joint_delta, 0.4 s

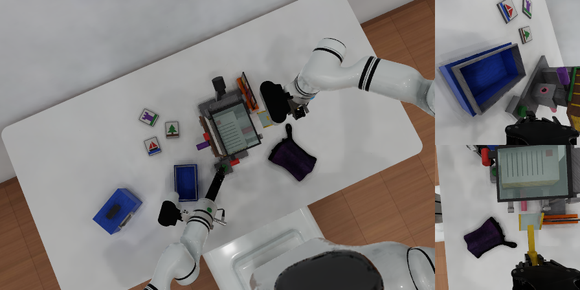R joints 72 78 -155 -60 -80 -69 134, 377 -203 130, -5 1 -100, 100 -5 -5, 19. L joints -20 -92 156 97 2 -26 223, 304 44 55, 46 -53 -71, 47 -54 70, 0. Camera 275 76 1087, 10 -6 -99, -44 -90 1

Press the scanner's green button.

R512517500512501497510481 L497496500495500501500500
